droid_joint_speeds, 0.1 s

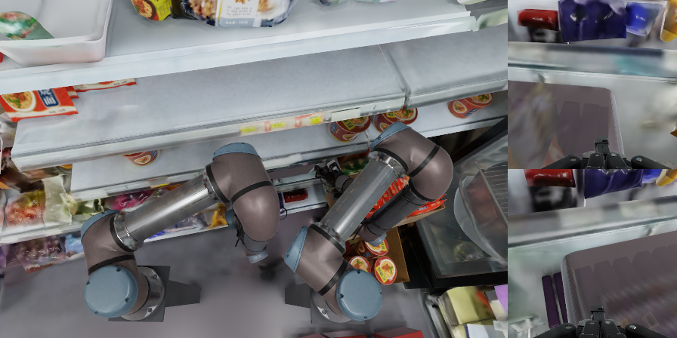R joints 49 -10 117 -216 -40 -39, 563 -352 694, 67 43 -61, -27 90 35, 0. L joints 24 -18 110 -198 -50 -74, 501 -67 695, 68 7 -73, -21 97 -10, 0. Camera -11 -29 1934, 41 -1 -91, 1 -100 2

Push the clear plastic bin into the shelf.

[0.01, -0.01, -0.02, 0.02, 0.00, 0.02, 1.00, 0.01, 0.00, -0.02, 0.03, 0.02, 0.00, 1.00]
